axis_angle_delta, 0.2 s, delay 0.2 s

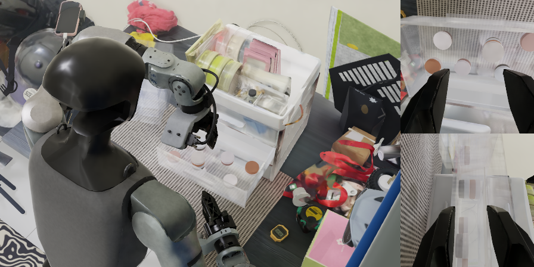R 186 -85 92, 52 85 -3, 1 2 100, 27. L 240 -28 195, 1 -15 -99, -13 98 -15, 47. Camera -275 -425 1093, 47 37 -80, 61 -79 0

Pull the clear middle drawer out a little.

right position: 0.1 0.2 0.3; rotation: 0.77 -0.61 0.17 0.7; gripper: 2.7
left position: 0.3 -0.2 0.6; rotation: -0.85 -0.48 -0.20 0.9; gripper: 4.6
